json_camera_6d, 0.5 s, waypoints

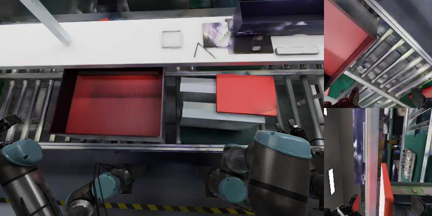R 568 62 728, -21 -93 29, 9 28 96, 88. L -614 75 622, -28 -13 95, -76 64 -13, 88. Camera 1037, -7 -28 -96
{"right": {"position": [0.568, 0.062, 0.728], "rotation": [0.972, -0.232, -0.029, 0.094, 0.276, 0.957], "gripper": 0.088}, "left": {"position": [-0.614, 0.075, 0.622], "rotation": [0.593, 0.757, 0.273, -0.756, 0.641, -0.132], "gripper": 0.088}}

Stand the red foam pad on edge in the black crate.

{"right": {"position": [0.533, 0.018, 0.753], "rotation": [0.973, -0.233, 0.001, 0.067, 0.285, 0.956], "gripper": 0.088}, "left": {"position": [-0.614, 0.075, 0.622], "rotation": [0.594, 0.757, 0.273, -0.756, 0.641, -0.132], "gripper": 0.088}}
